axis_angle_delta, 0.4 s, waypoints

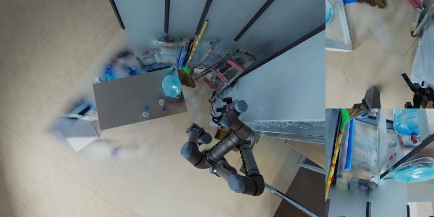R 202 403 229, 5 93 -37, -100 5 1, 87. L 197 403 359, 0 0 -100, 82 -57 0, 50. Camera -272 614 1488, 6 9 -99, 82 -58 0

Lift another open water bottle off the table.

right position: -0.5 0.7 -0.1; rotation: 0.37 -0.20 0.91 1.7; gripper: 8.7
left position: 0.0 0.0 0.0; rotation: 0.07 0.10 -0.99 0.1; gripper: 5.0
